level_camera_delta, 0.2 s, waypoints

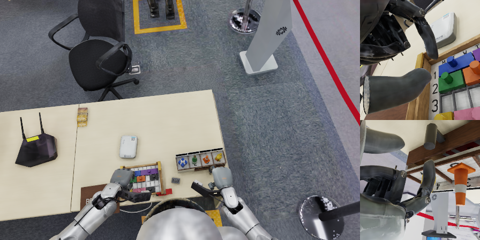R 143 1246 343, -8 98 21, -38 -22 90, 29, tips -50 146 34, -13 179 84, -19 120 31, -40 123 35, -59 115 34. L -246 1221 306, -4 100 6, -20 5 -98, 19, tips 45 -120 83, 40 -147 118, 16 -111 61, -1 -116 67, -23 -112 66. Camera 1305, -1 89 46, 100 2 0

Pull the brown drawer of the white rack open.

R495510505500500500503t500500500i500499500 L500499499500500500505t500500499i500501500m500500500
